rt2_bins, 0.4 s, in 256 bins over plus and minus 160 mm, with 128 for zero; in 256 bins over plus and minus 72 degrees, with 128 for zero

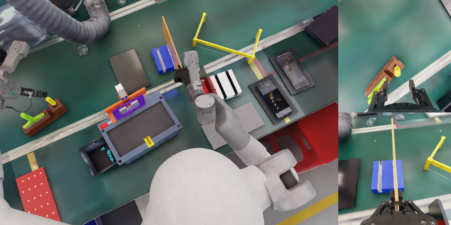R 481 -190 135, 87 -11 -49, -12 -99 0, 5. L 575 318 200, 24 -16 -96, -55 -84 0, 39. Camera 90 43 1037, 26 -12 -96, -42 -91 0

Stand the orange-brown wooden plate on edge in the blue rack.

0 128 128 123 128 128 128 255 128 128 128 128 128 128 109
